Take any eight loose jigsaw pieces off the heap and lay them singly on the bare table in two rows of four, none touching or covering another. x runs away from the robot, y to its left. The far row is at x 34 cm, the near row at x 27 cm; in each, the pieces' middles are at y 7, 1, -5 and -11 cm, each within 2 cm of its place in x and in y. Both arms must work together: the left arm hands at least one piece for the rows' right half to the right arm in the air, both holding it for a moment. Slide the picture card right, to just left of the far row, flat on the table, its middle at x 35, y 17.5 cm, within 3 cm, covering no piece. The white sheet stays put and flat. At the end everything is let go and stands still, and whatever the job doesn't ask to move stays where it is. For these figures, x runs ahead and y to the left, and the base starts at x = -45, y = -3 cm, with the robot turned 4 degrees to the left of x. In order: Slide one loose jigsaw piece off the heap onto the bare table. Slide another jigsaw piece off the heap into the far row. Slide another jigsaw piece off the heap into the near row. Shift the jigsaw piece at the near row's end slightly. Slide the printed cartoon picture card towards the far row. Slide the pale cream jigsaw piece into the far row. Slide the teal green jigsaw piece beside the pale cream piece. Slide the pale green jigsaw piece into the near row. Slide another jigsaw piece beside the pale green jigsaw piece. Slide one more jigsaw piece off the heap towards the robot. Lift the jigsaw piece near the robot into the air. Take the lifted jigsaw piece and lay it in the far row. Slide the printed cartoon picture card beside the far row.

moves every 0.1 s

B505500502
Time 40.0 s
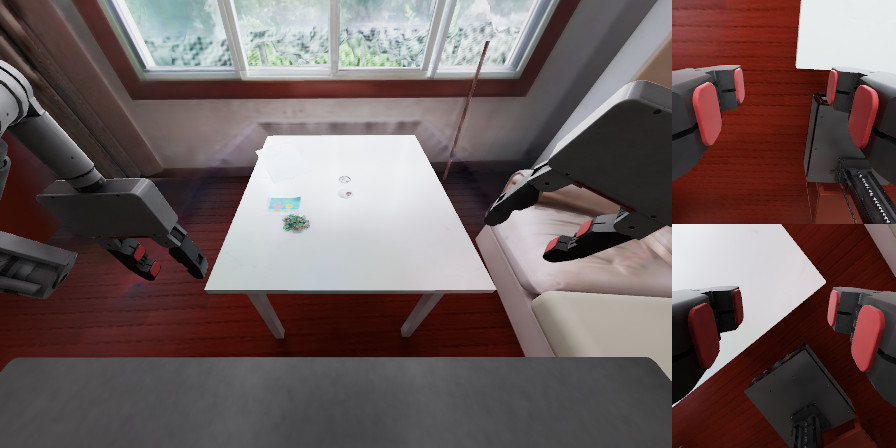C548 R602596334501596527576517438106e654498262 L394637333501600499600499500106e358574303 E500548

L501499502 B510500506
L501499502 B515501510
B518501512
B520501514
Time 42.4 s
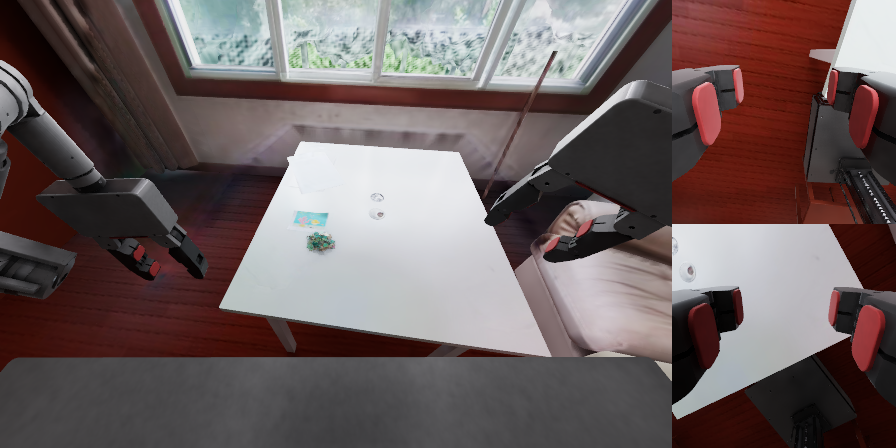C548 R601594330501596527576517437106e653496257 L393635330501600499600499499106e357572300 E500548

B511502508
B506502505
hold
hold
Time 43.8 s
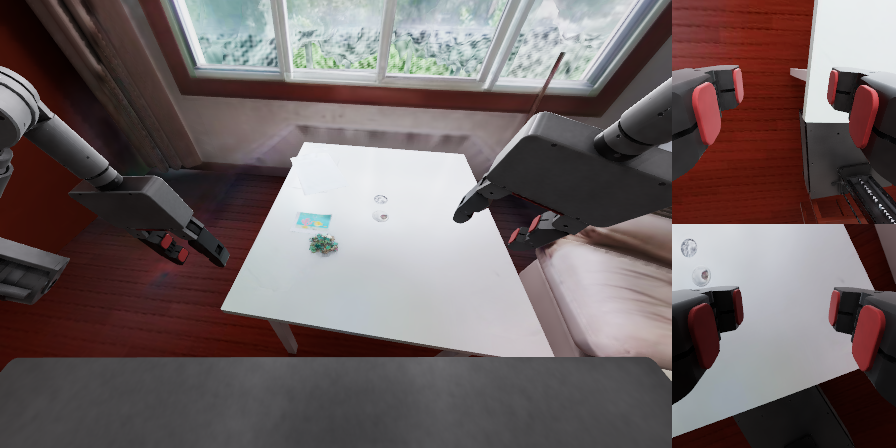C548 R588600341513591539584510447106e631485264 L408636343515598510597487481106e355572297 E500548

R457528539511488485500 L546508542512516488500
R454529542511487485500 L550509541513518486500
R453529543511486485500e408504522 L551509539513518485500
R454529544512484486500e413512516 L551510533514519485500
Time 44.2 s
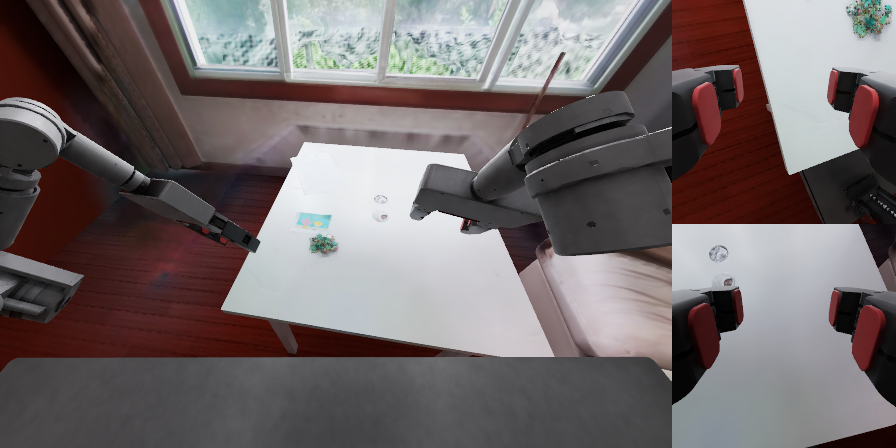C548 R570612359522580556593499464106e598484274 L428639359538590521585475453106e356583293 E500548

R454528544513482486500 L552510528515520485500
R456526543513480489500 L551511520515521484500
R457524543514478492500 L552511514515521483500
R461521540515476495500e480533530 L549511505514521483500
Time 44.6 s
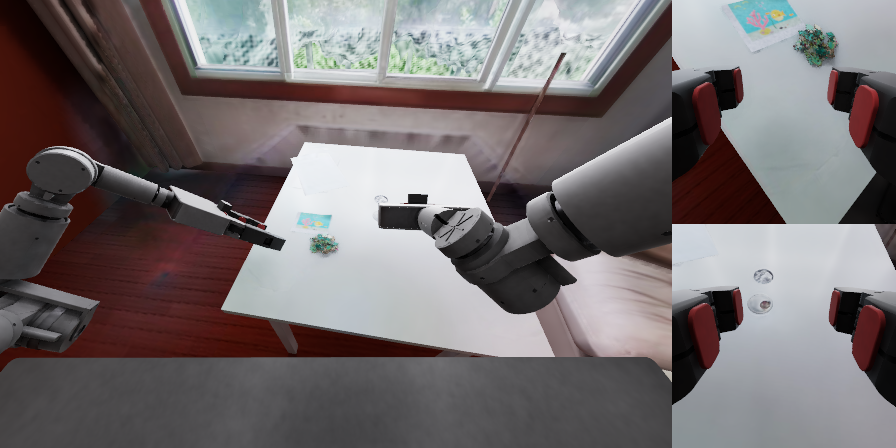C548 R550622376514563577599490490106e571494280 L447644367564573523558473423106e355597287 E500548

R464519538515474496500e501540546 L547510498514520484500
R468517531514473499500 L541509494513518485500
R472513526514472501500 L537508492511516487500
R477514517512471501500e541546545 L529505492509513490500
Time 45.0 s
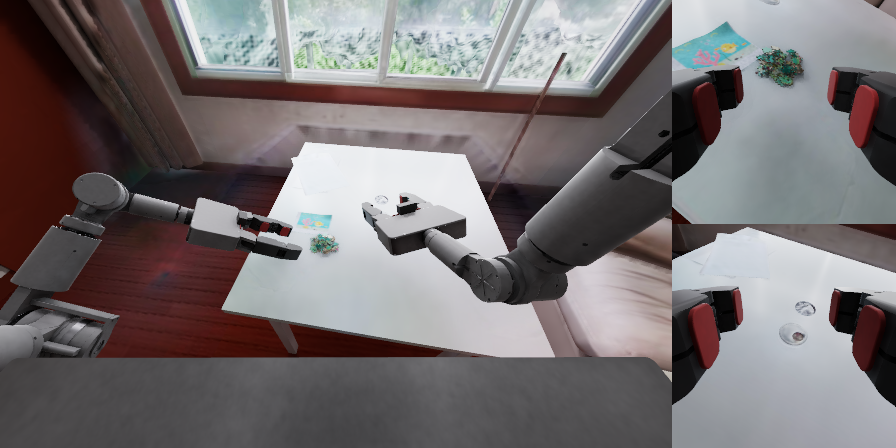C548 R538628389482546587596487526106e577511297 L464648365582555515531479407106e360605283 E500548

R479514511510471500500e547542536 L524503492507511491500
R482514504506474498500 L515502495505507494500
R484514499503475496500 L510501497503504496500
R485516495500476494500 L505500499
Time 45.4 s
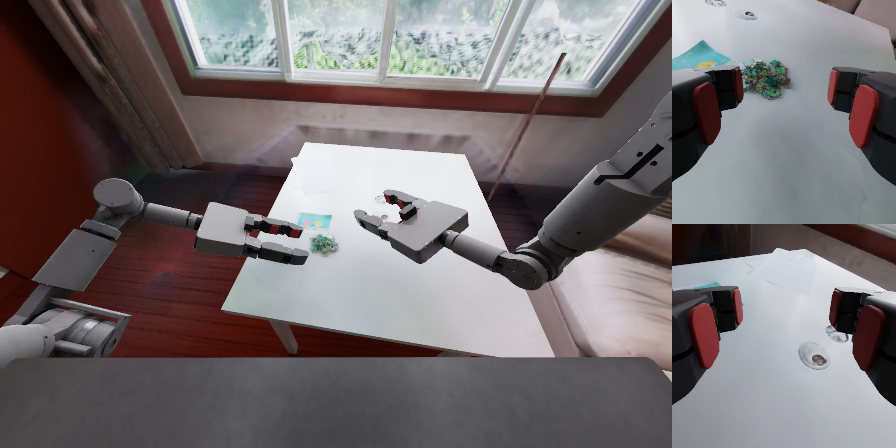C548 R531634391452540578579481559106e592520306 L470649363587547511521483404106e364607284 E500548

R486518491497478491500
R485520488494477489500
R483521486492476487500
R486521486491479487500
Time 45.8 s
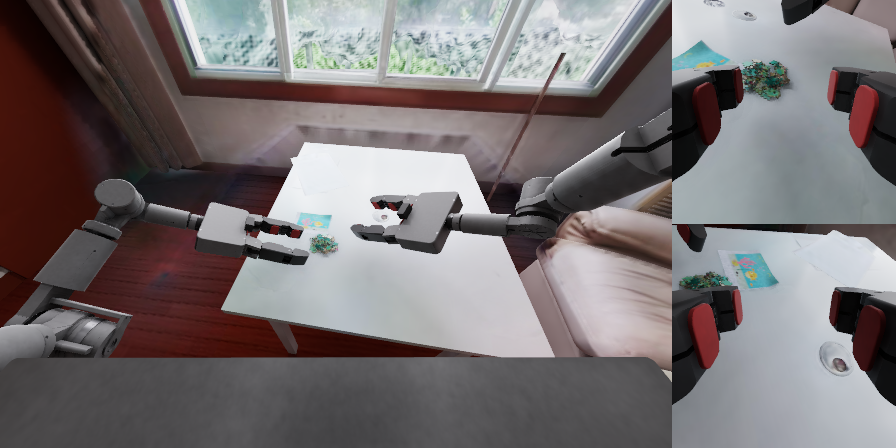C548 R525642386437556555553478582106e594516304 L470649363588547511521483404106e364607284 E500548

R488520486491482488500e483496497
R490516488492485490500e480503499
R492513490494488492500
R494509493496492495500
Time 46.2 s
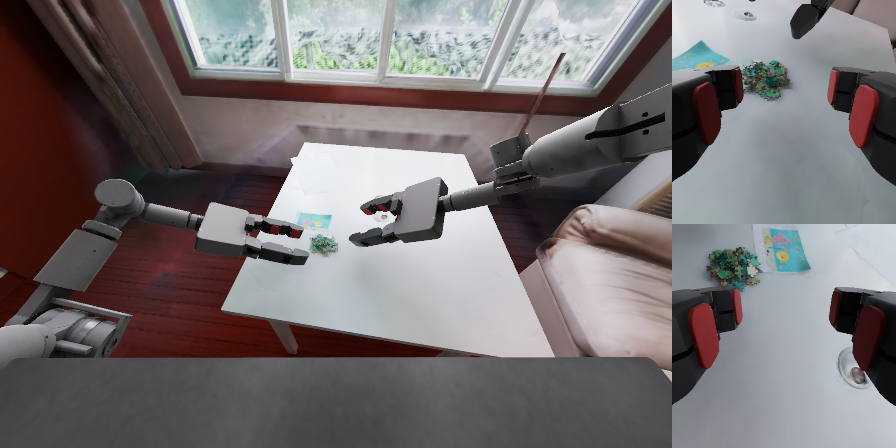C548 R520648383436568536533482593106e587516303 L470649363588547511521483404106e364607284 E500548

R496506494498494497500
R499503498499497499500
hold
hold
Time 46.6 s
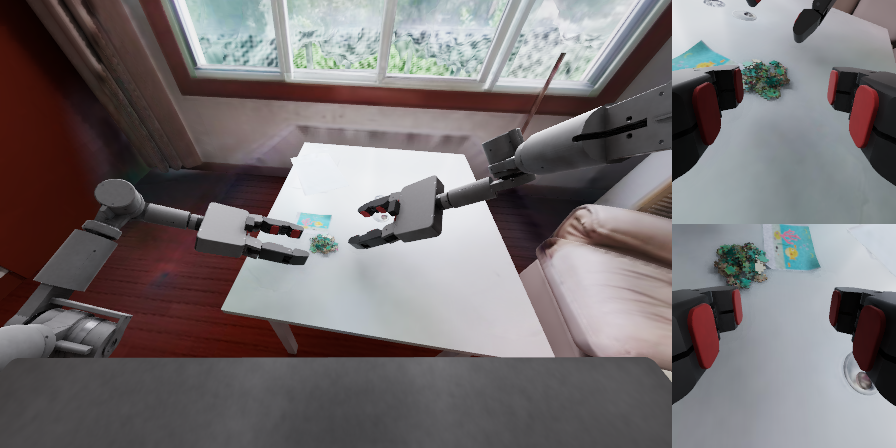C548 R520649382436570533529483594106e585518304 L470649363588547511521483404106e364607284 E500548

hold
hold
L505501500
L509501501
L520502502501500500500
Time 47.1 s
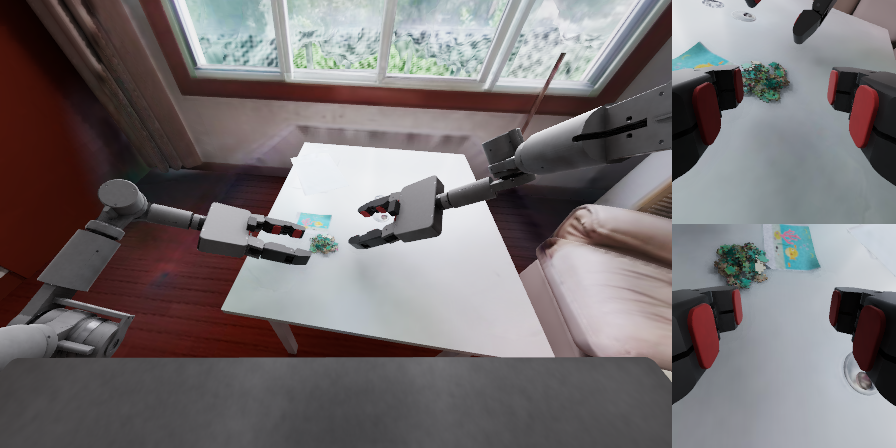C548 R519649382436570533529483594106e585518304 L472649364588547511521484404106e366608284 E500548

L530503502501501500500
L532503502501501500500
L528503502501501500500
L518505502
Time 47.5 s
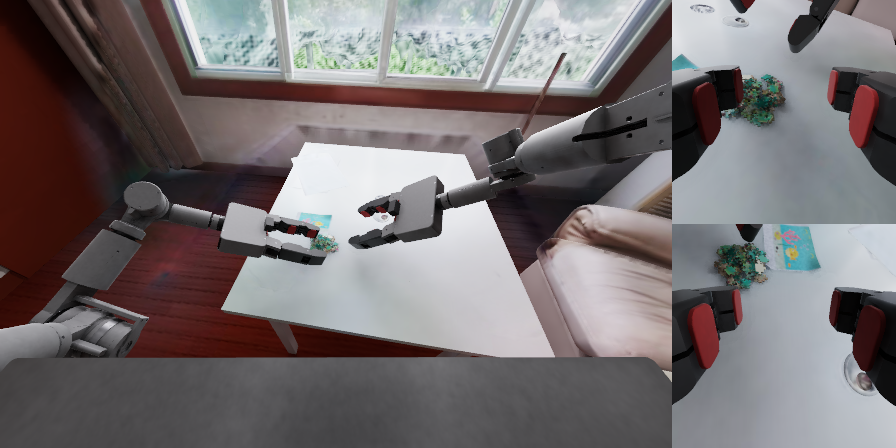C548 R520649382436570533529483594106e585518304 L484650364588547510519485403106e372609286 E500548

L510507501
R495500500 L503509500
R489500501 L500509500
R478502502 L498508500
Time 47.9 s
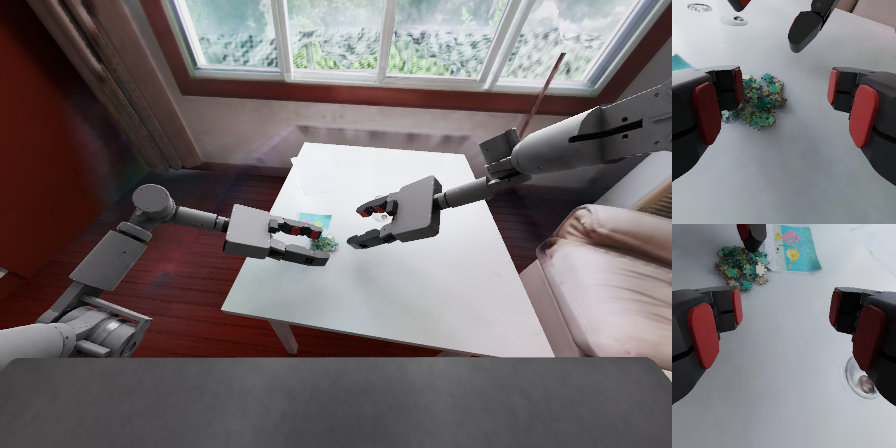C548 R517649382436570533529483594106e583519303 L486652365588546510519486403106e373610286 E500548

R467503503 L497507500
R459504504 L497508499
R454504505 L496508499
R462504504 L497506499
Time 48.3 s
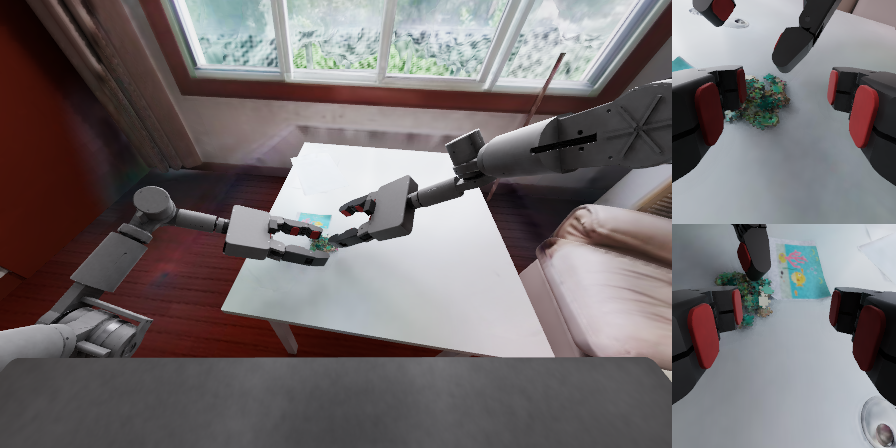C548 R500650384436569533529483594106e574522303 L485653365589545511518488402106e373610286 E500548

R471503502500501500500 L499504498
R483505501 L499504498
R492507501 L498505499
R497507500e508504506 L498504499
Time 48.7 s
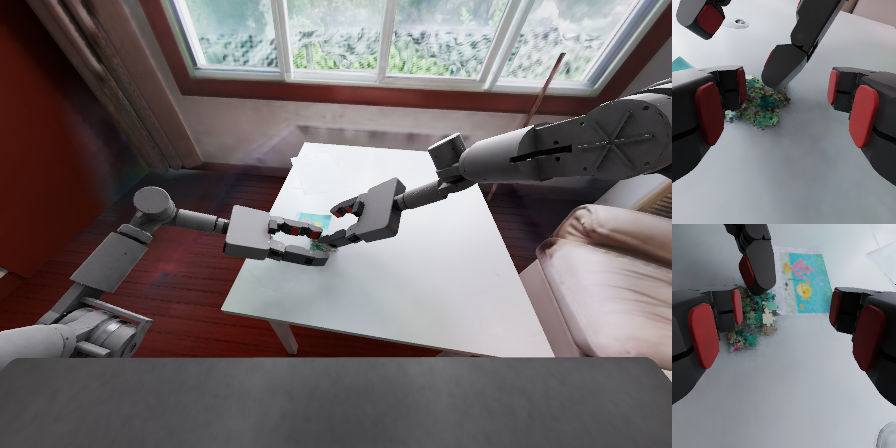C548 R494653384436570533530483594106e570525302 L485653366589545511518489402106e373610286 E500548

R500507500e511503506 L498504498
R502506500 L499504498
R502505500 L499504498
R503503497 L498504499
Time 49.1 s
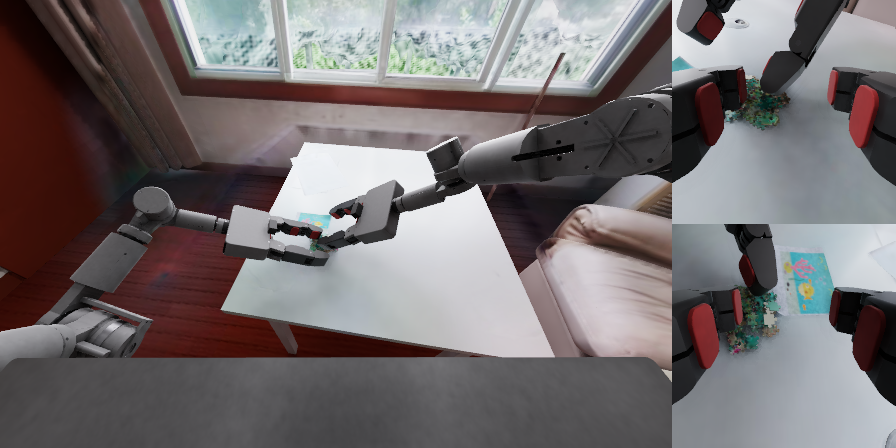C548 R493654384436569533531483594106e573525304 L485653366589545511518489402106e373610286 E500548

R506501496 L498504499
R507501495e512495503 L499504498
R507501495e513495503 L499504498
R507501495 L498504498
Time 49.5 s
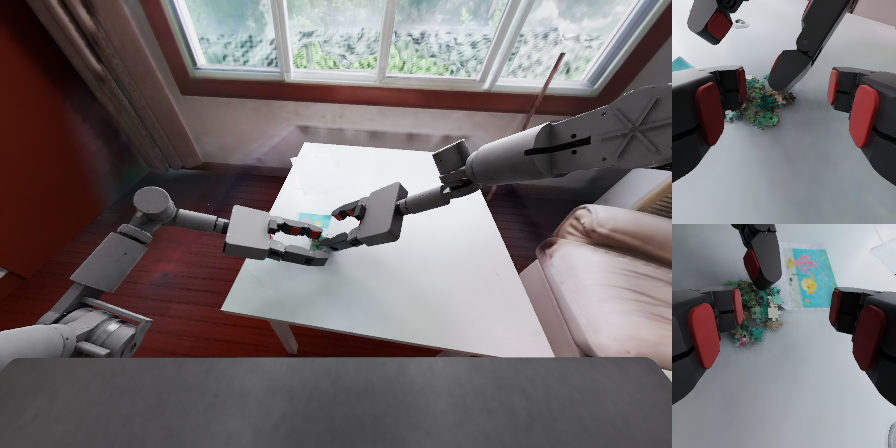C548 R496654382436569533531484594106e577524304 L485653366589545511518489402106e373610286 E500548

R508501495 L498504498
R507501495 L499504499
R507501495 L499504499
R507502495 L498504498
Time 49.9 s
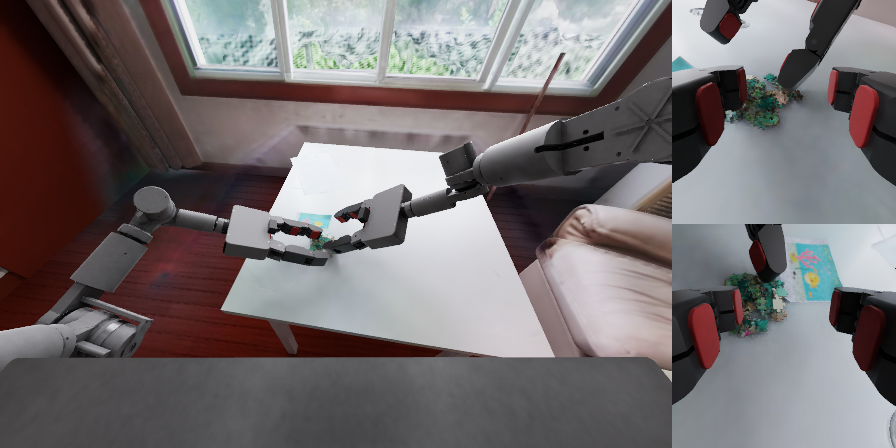C548 R498654380436569533531483594106e579522305 L485653366589545511518488402106e373610286 E500548

R507504495 L498504498
R506505496 L499504498
R507506496 L499504498
R507505495e512499503 L498504499
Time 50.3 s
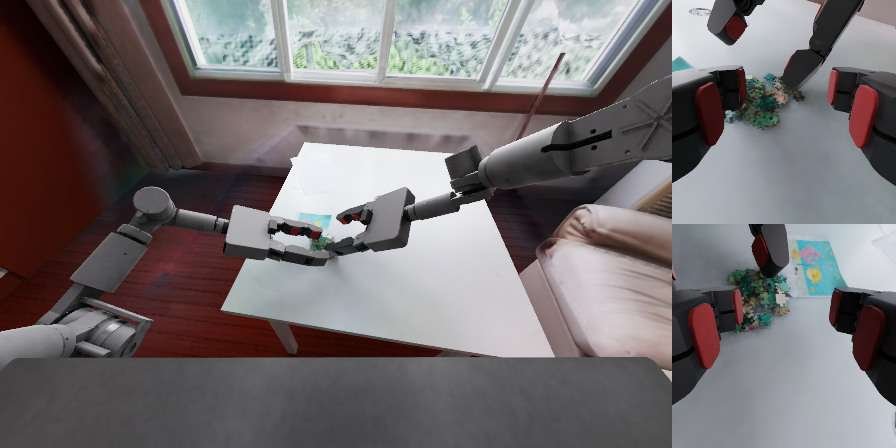C548 R500655379435568534532484593106e581522305 L485653366589545511518489402106e373610286 E500548

R508504494e512498502 L498504499
R509503494 L499504498
R509503494 L499504498
R506502497 L498504498
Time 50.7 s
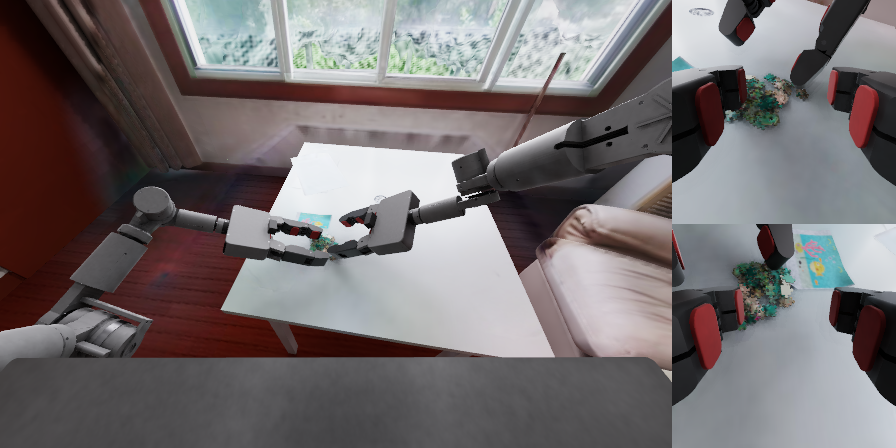C548 R502656376435568534532485593106e585521306 L485653366589545511518489402106e373610286 E500548

R503502499 L498504498
R502502500 L499504498
R502502500 L499504499
R502503499 L499504499
R503502500 L499504498
R502502500 L498504498
R502502500 L498504499
R502502500 L499504499
R502502500 L499504498
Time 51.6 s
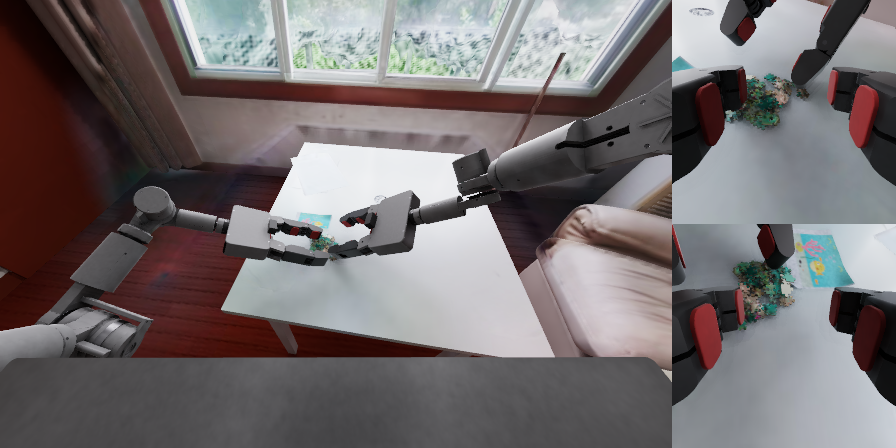C548 R502656376435568534532484593106e585521305 L485653366589545511518489402106e373610286 E500548

R502502500 L498504498
R502502500 L498504498
R503502500 L499504498
R501496499501498498500 L499504498
R499489499502498498500 L498504499
R499487502 L499504499
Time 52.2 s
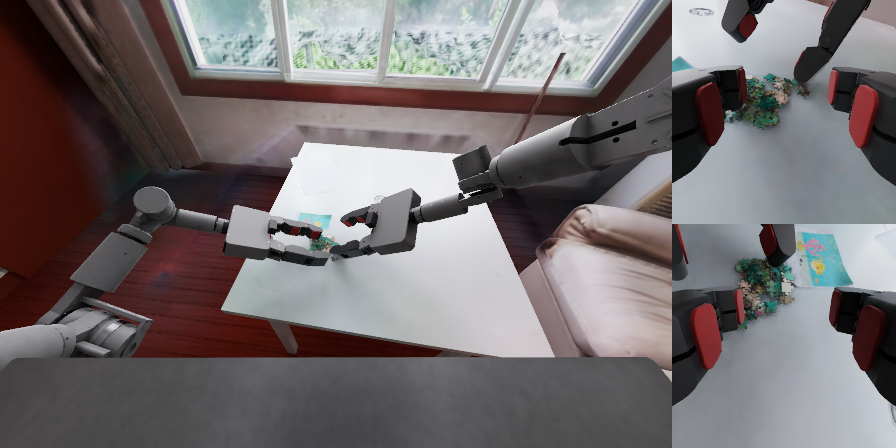C548 R504655376436570533530482594106e584519305 L485653366589545511518489402106e373610286 E500548

R497485505500499499500 L499504498
R494491514 L498504498
R493498521 L498504498
R492502523 L499504498
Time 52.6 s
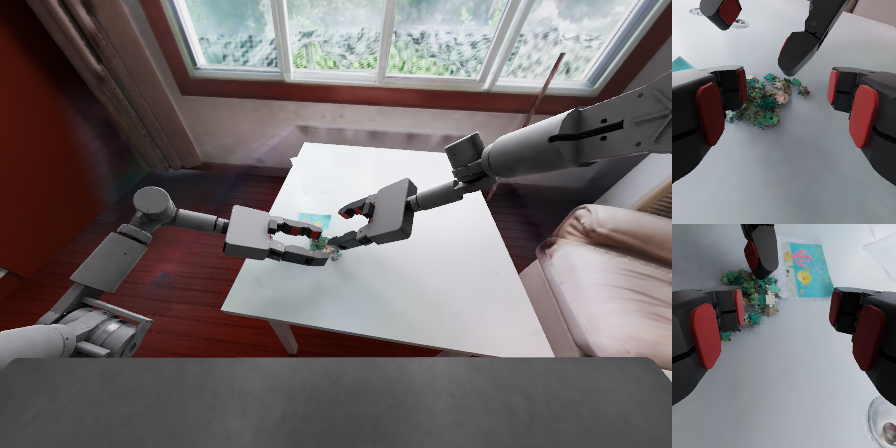C548 R502651382437570533529482594106e580519304 L485653366589545511518489402106e373610286 E500548

R492502524 L499504499
R495505515 L498504499
R498508506 L498504498
R499508502 L499504498
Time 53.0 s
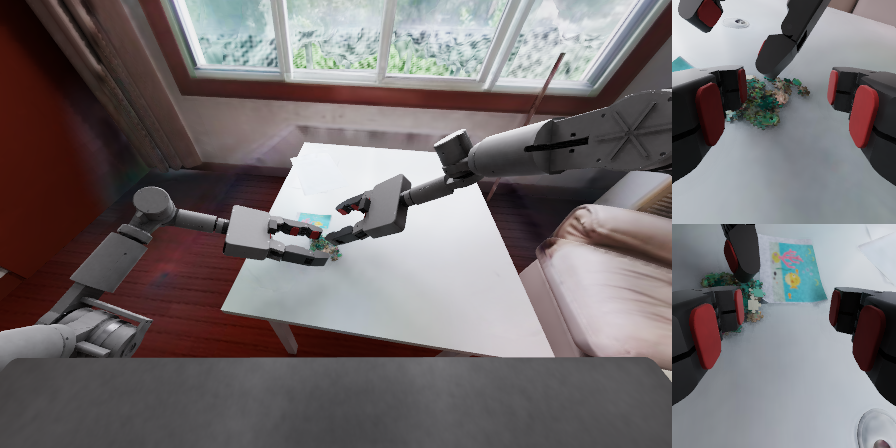C548 R499653388437570533529482594106e578525306 L485653366589545511518489402106e373610286 E500548

R500508500 L499504498
R501506500 L499504499
R501504500 L499504499
R505503500 L498504498
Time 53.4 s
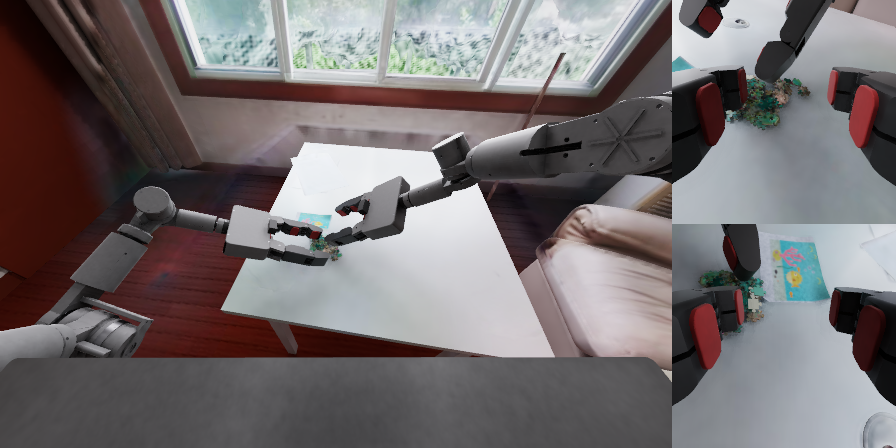C548 R499655388437570533529482594106e578527306 L485653366589545511518489402106e373610286 E500548

R507502500e510499503 L498504498
R509501500e511498503 L499504498
R510501500 L499504498
R509501500 L499504499
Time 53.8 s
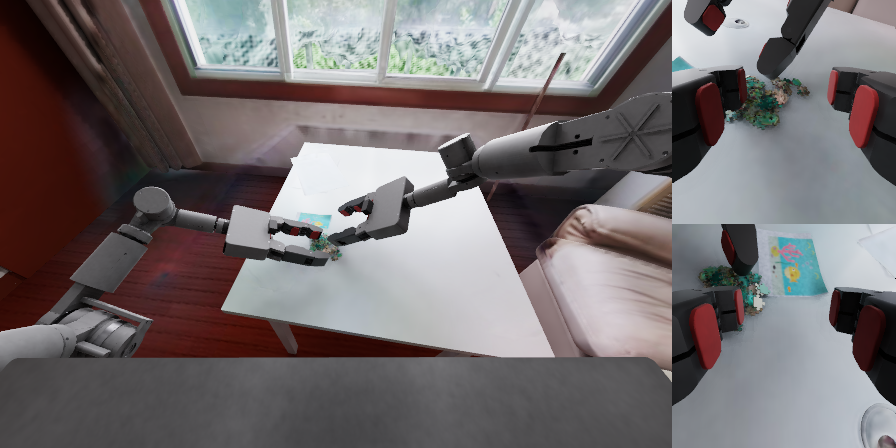C548 R502654388436570533530483594106e581527307 L485653366589545511518489402106e373610286 E500548

R509503500 L498504499
R509504500 L498504498
R509505500 L499504498
R509505500 L499504498
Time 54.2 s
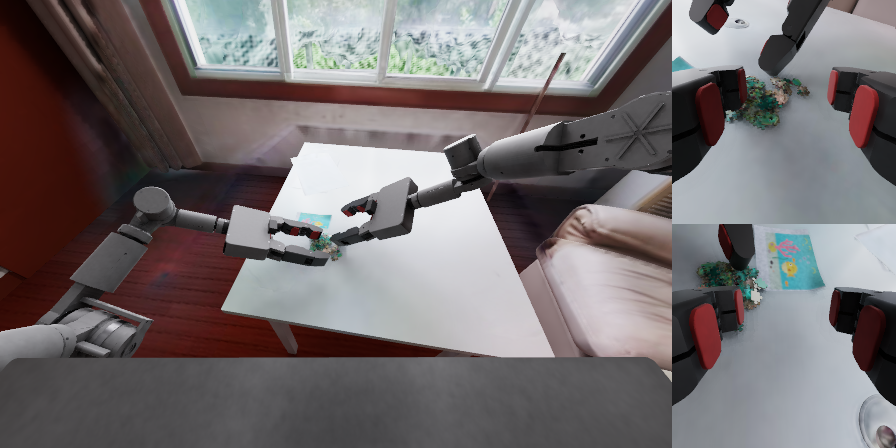C548 R505655389436569533530484594106e583527308 L485653365589545511518489402106e373610286 E500548

R510505500 L498504498
R511503500 L498504499
R511502499 L499504499
R508502500 L499504498
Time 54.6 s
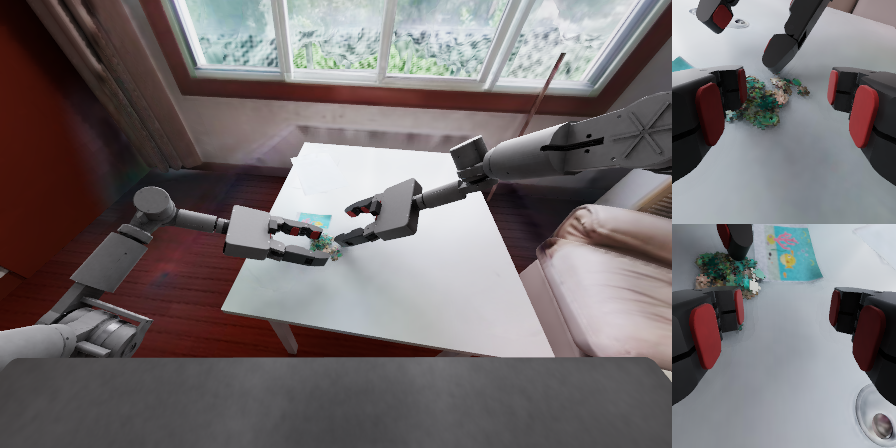C548 R508656388436569533530484594106e586527308 L485653366589545511518489402106e373610286 E500548

R504502500 L498504498
R502502500 L498504499
R502502500 L499504499
R502502500 L498504499
R502502500 L498504498
R502502500 L499504498
R502502500 L498504498
R503502500 L498504499
R502502500 L499504499
R502502500 L499504499
R502502499 L498504498
R503503500 L498504498
R502502500 L499504498
R502502500 L498504498
R502502500 L498504499
R502502499 L499504499
R502502500 L499504499
R505502498 L498504498
R509501495502498499500 L498504498
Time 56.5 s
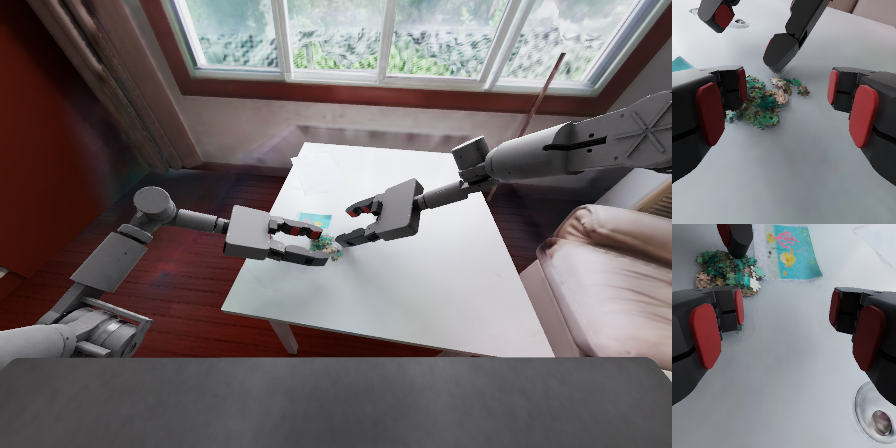C548 R509656388436569533530483594106e587526308 L485653365589545511518488402106e373610286 E500548

R519501493 L499504498
R526502491 L499504499
R530502490 L498504499
R500500500500500500500 L498504499 B500500500
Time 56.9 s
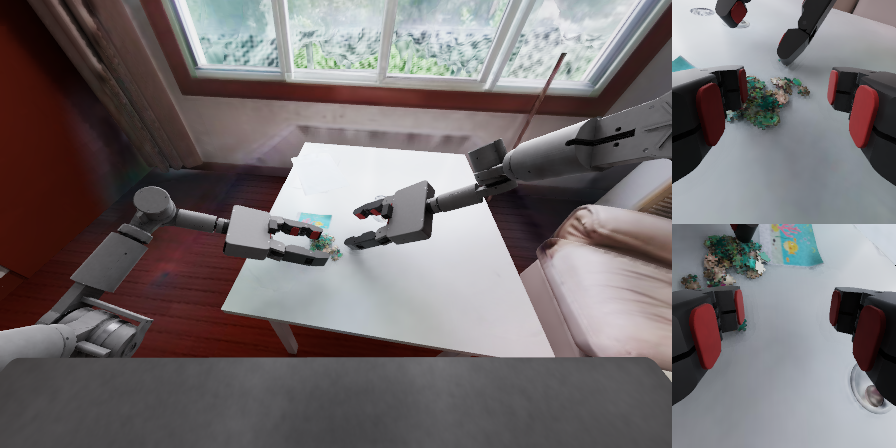C548 R517656385436569533530483594106e592524308 L486653366589545511518488402106e374610286 E500548

R500500500500500500500 L499504498
R489502501503496498500 L499504498
R492501502 L498504498
R489502501 L499504498
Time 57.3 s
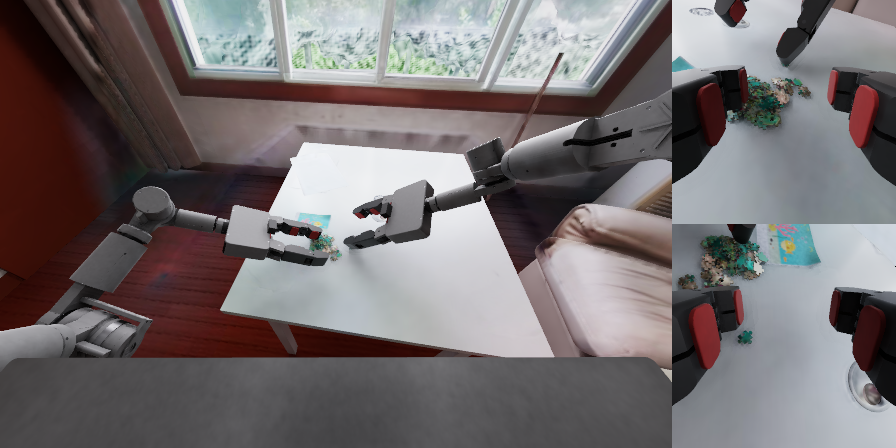C548 R517655387436569532528482594106e594524309 L487653366588545512519488403106e376610285 E500548

R491501502 L499504498
R494501502 L499504498
R498501500 L499504498
L499504498
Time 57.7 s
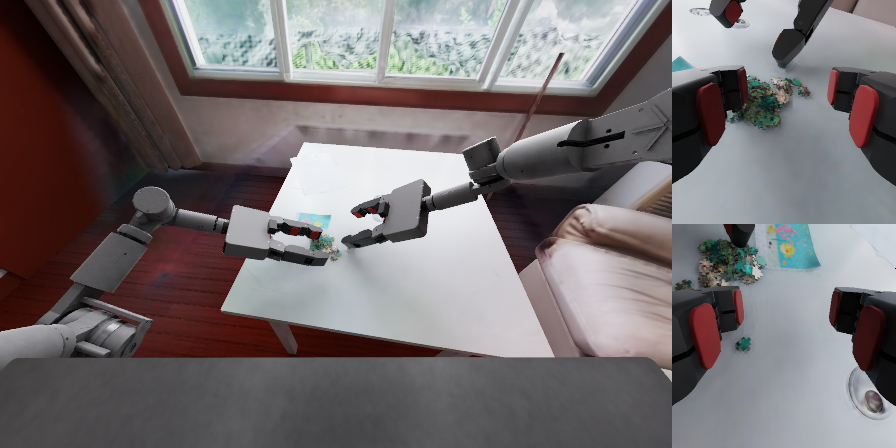C548 R514655387436569533529482594106e590525308 L485653366589545511518488402106e373610286 E500548

L499504498
R501503500 L499504498
R501505500 L498504498
R503504496 L498504498
R507504493 L499504498
R514503489 L499504498
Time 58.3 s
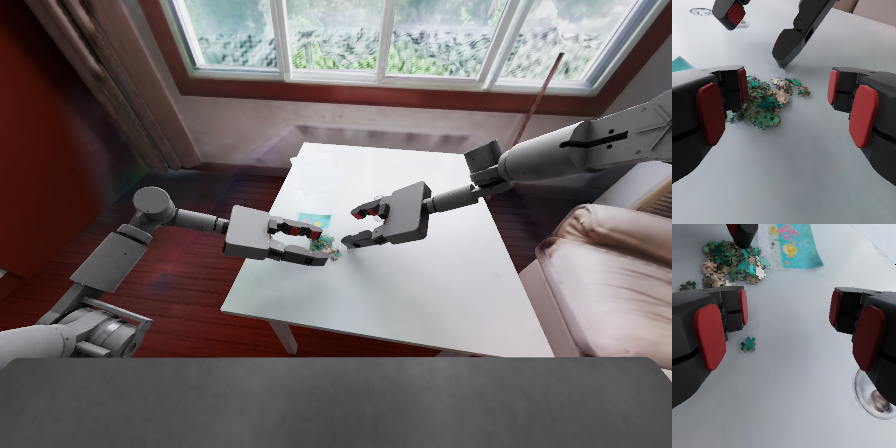C548 R514656385435569533530483594106e592525308 L485653366589545511518488402106e373610286 E500548

R519502484 L499504498
R523502485 L499504498
R525502488 L499504498
R527502491 L499503499
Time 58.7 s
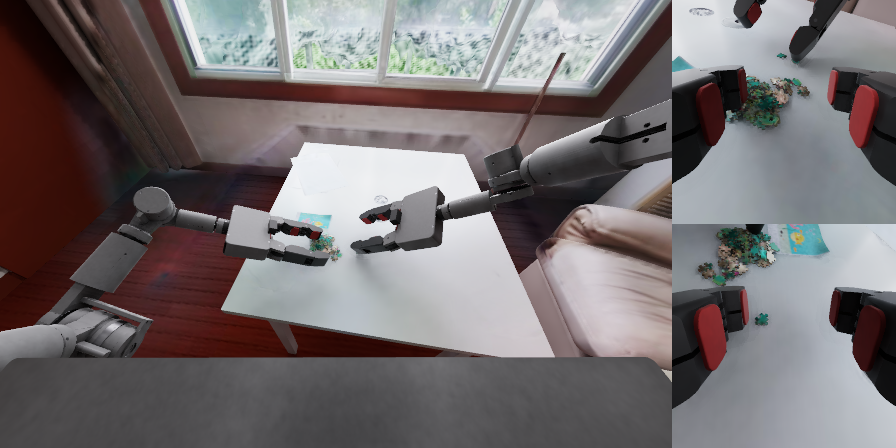C548 R522656379435569533530483594106e599522307 L485653365589545511518489402106e373610286 E500548

R528502493 L498504499
R529502495 L498504498
R529502495 L499504498
R529502494e510499498 L499504499
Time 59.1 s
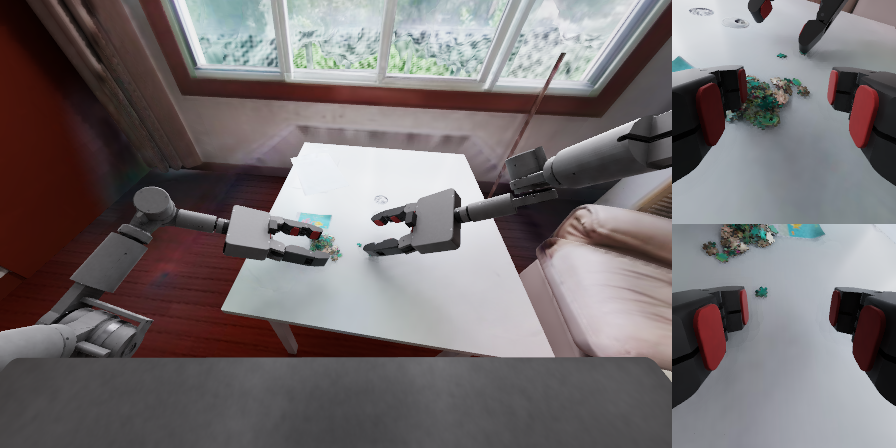C548 R533656377435569533530483594106e606521306 L485653365589545511518488402106e373610286 E500548

R529503494e509499498 L498504499
R529502495 L498504498
R529502494 L499504498
R529503494 L499504499
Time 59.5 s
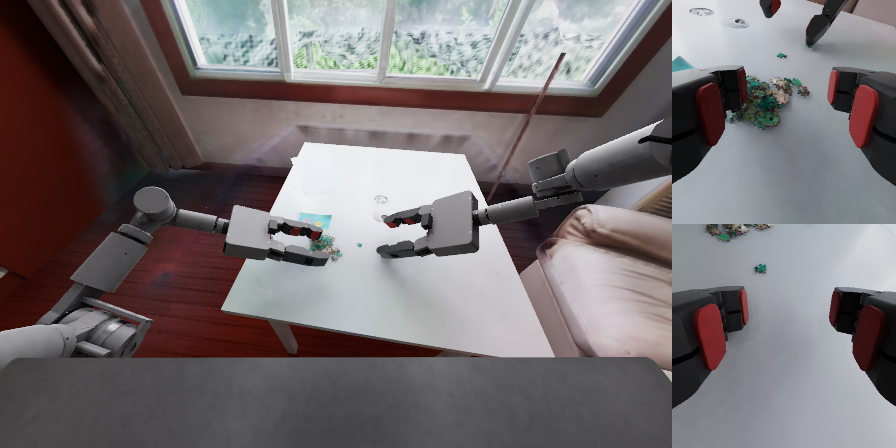C548 R544656375435568533530483594106e611520305 L485653365589545511518488402106e373610286 E500548

R529502494 L498504499
R529502494 L498504498
R529502495 L498504498
R522503496 L498504499
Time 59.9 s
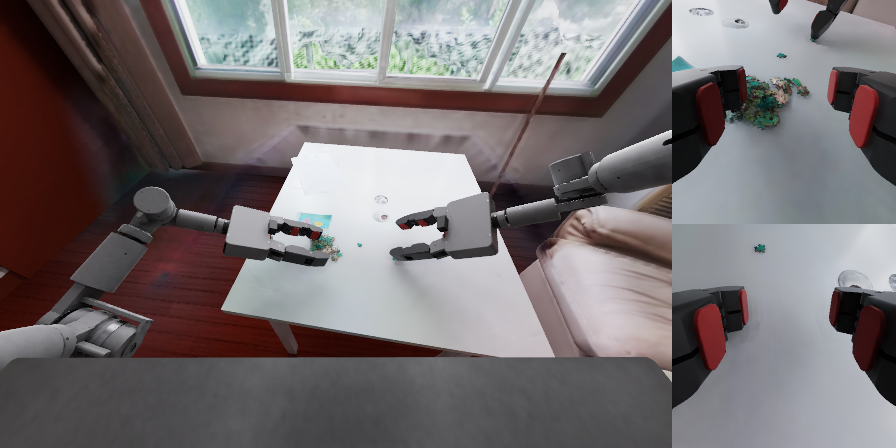C548 R555656373435569533530483594106e617520304 L485653365589545511518489402106e373610286 E500548

R515503497 L499504499
R509498498 L499504498
R505494498 L498504498
R501489499 L498504499
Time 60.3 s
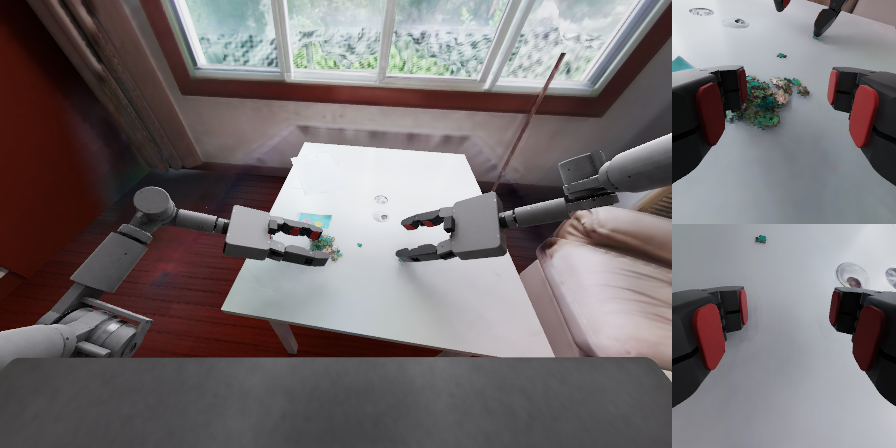C548 R559655371436570533529482594106e617519303 L485653365589545511518489402106e373610286 E500548

R497485501e490488496 L499504499
R490484504e485489498 L499504499
R484486507 L498504498
R477493512 L498504498
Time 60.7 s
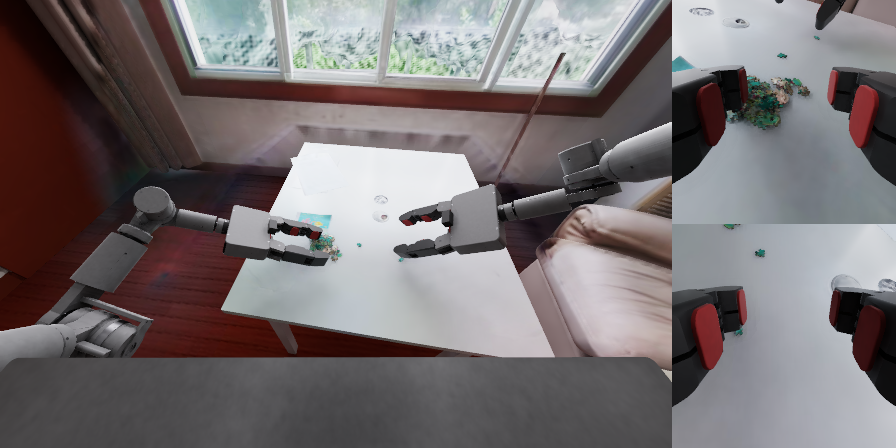C548 R554650373436570533528482594106e612516302 L485653366589545511518489402106e373610286 E500548

R473500516 L499504498
R469502518 L499504498
R468502518 L499504498
R476501513 L499504499
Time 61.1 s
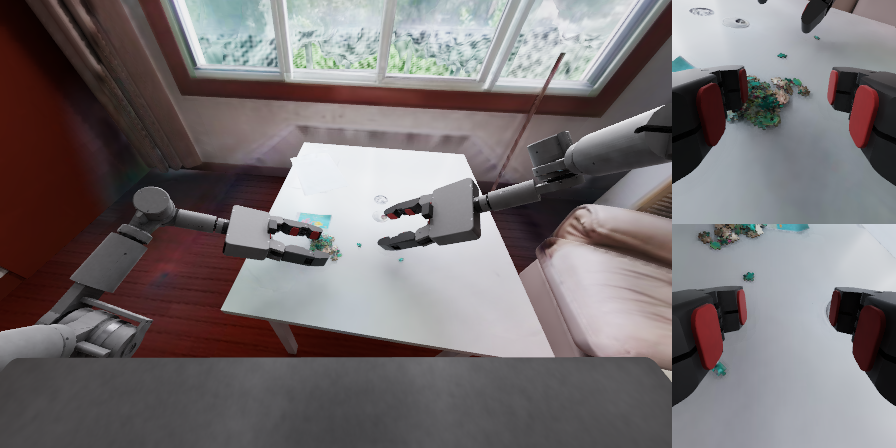C548 R542650380436570532528482594106e604518305 L485653366589545511518489402106e373610286 E500548

R485501508 L499504498
R494501504 L498504498
L498504499
L499504498
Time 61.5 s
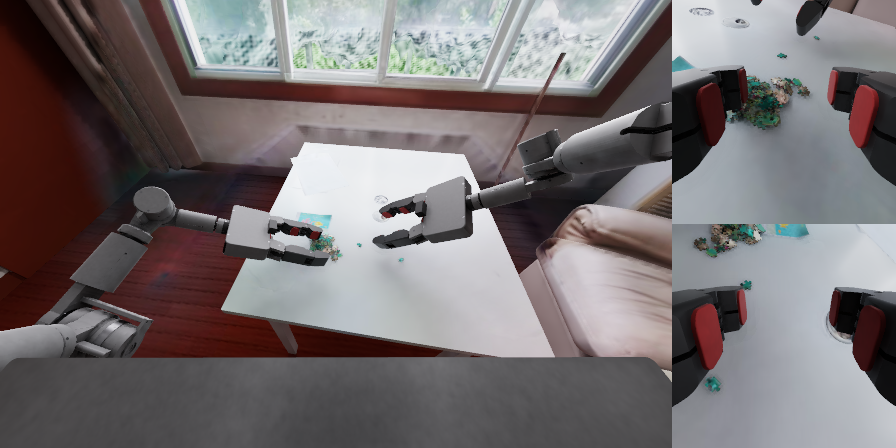C548 R539650382436570532528482594106e602519305 L485653366589545511518488402106e373610286 E500548

L499504498
L498504499
L498504499
L499503498
L499503498
L498504498
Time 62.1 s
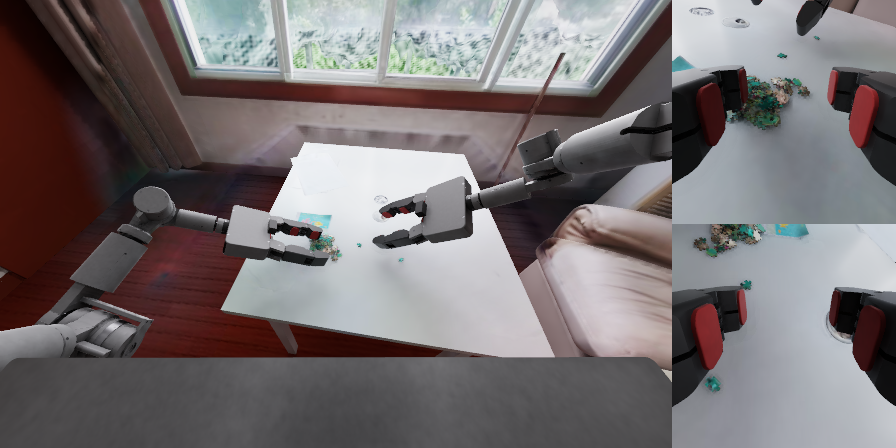C548 R539650382436570532528482594106e602519305 L485653366589545511518488402106e373610286 E500548

L499504498
L499504498
L498504499
L499504499
R495501501 L499504498
R490502503499501500500 L498504498
R479503507 L499504498
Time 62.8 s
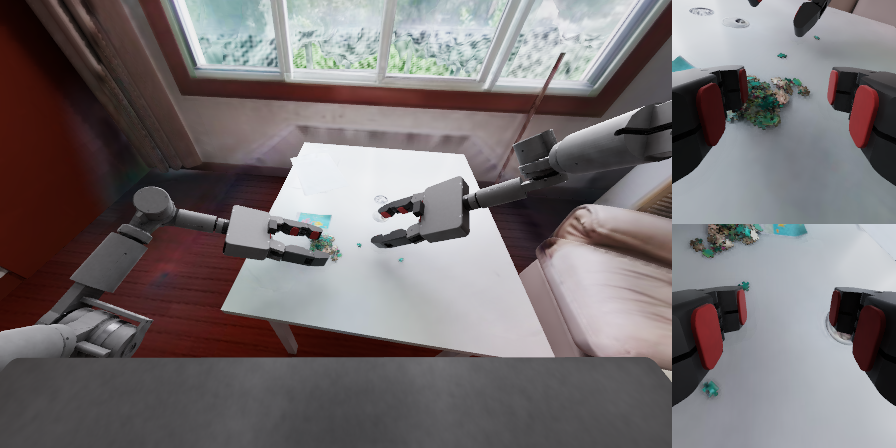C548 R537651383437570533529482594106e600520306 L485653366589545511518489402106e373610286 E500548

R469504510 L499504498
R465505510500500501500 L499504499
R467506510 L499504499
R477507507499501500500 L499503498
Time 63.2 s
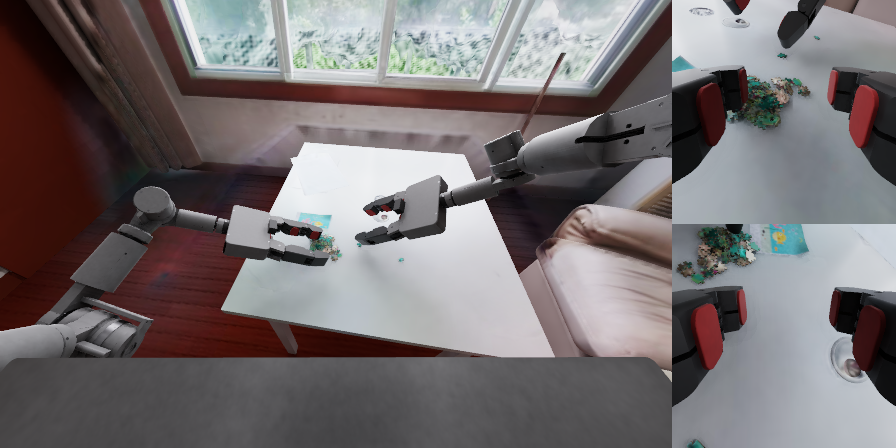C548 R524653387436570533530483594106e593523307 L485653366589545511518488402106e374610286 E500548

R486506503 L498503498
R494507501 L498504498
R499508501 L499504498
R500508500 L499504499
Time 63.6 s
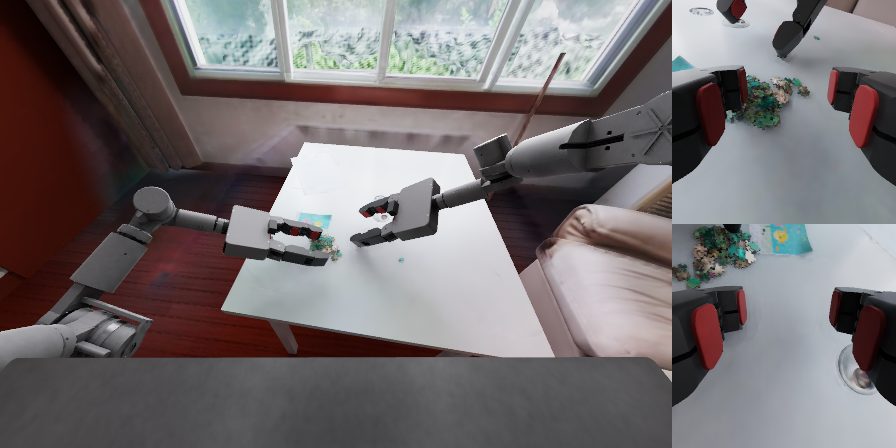C548 R521656388436570532530484594106e590526308 L485653366589545511518488402106e373610286 E500548

R500507500 L498504499
R503505500 L498504499
R507503501 L499504498
R514502502 L499504498
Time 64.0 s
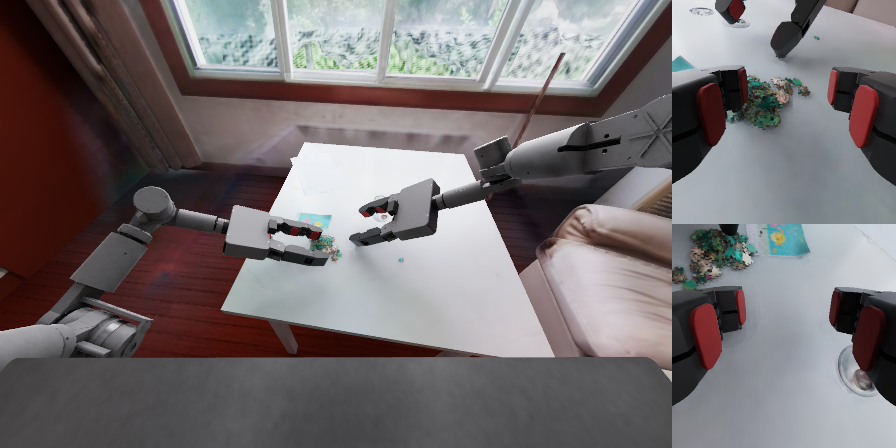C548 R521656389436569533531485594106e591527309 L485653366589545511518488402106e373610286 E500548

R519502502 L499503498
R523502503 L499504498
R526502503 L499504498
R527502503 L498504499
